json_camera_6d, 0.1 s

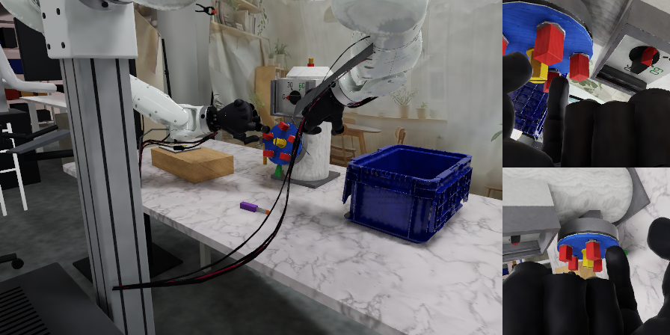R 190 -94 888, 37 66 66, 77 19 -62, 28, tips -17 -138 197, -5 -168 191, -30 -138 94, -13 -136 83, 2 -128 80. L 32 -97 1031, 69 53 49, 73 -49 -49, 26, tips -33 150 185, -22 173 181, -29 139 86, -18 136 76, 1 130 70. Camera 371, 0 -96 -29
{"right": {"position": [0.190, -0.094, 0.888], "rotation": [0.529, -0.730, 0.432, 0.765, 0.190, -0.615], "gripper": 0.028, "thumb": [-0.017, -0.138, 0.197], "index": [-0.005, -0.168, 0.191], "middle": [-0.030, -0.138, 0.094], "ring": [-0.013, -0.136, 0.083], "little": [0.002, -0.128, 0.080]}, "left": {"position": [0.032, -0.097, 1.031], "rotation": [0.020, -0.690, 0.723, 0.725, -0.488, -0.486], "gripper": 0.026, "thumb": [-0.033, 0.150, 0.185], "index": [-0.022, 0.173, 0.181], "middle": [-0.029, 0.139, 0.086], "ring": [-0.018, 0.136, 0.076], "little": [0.001, 0.130, 0.070]}}

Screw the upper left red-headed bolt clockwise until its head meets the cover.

{"right": {"position": [0.190, -0.094, 0.888], "rotation": [0.529, -0.730, 0.432, 0.765, 0.191, -0.615], "gripper": 0.030, "thumb": [-0.016, -0.138, 0.197], "index": [-0.005, -0.168, 0.190], "middle": [-0.030, -0.138, 0.094], "ring": [-0.013, -0.136, 0.083], "little": [0.002, -0.128, 0.080]}, "left": {"position": [0.036, -0.098, 1.035], "rotation": [0.009, -0.686, 0.728, 0.723, -0.498, -0.479], "gripper": 0.029, "thumb": [-0.032, 0.150, 0.185], "index": [-0.022, 0.173, 0.181], "middle": [-0.029, 0.139, 0.086], "ring": [-0.018, 0.136, 0.076], "little": [0.001, 0.130, 0.070]}}
